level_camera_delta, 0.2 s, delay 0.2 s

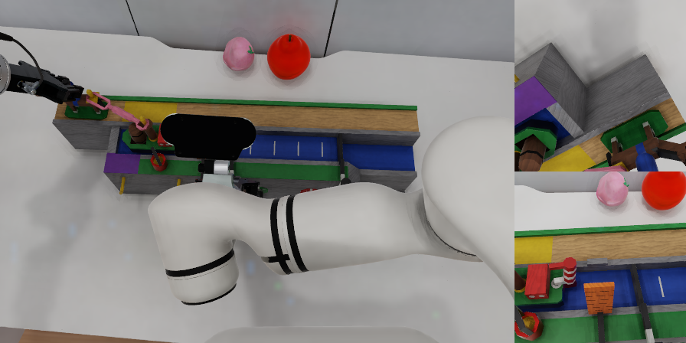R -41 637 241, 2 87 50, 100 0 -4, 15. L -296 593 385, 28 86 43, -84 0 55, 25. Camera 771, 0 93 38, 100 0 0

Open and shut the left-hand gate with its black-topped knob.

R497500500500500500487 L500500500500500500499
